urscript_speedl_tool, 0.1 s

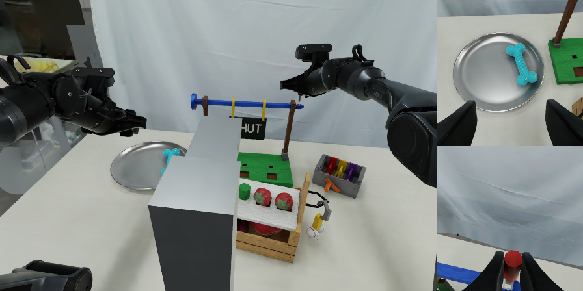R 235 289 722, -6 50 87, 100 0 7, 13. L -215 299 519, 11 67 73, 99 1 -16, 57. Camera 566, 0 56 83, 100 0 0

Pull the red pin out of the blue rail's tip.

speedl(in_tool([0.012, 0.005, -0.030, -0.03, -0.13, 0.08]), a=5) # right
rq_move(255) # right
speedl(in_tool([0.000, 0.000, 0.000, 0.00, 0.00, 0.00]), a=5) # left
rq_move(108) # left
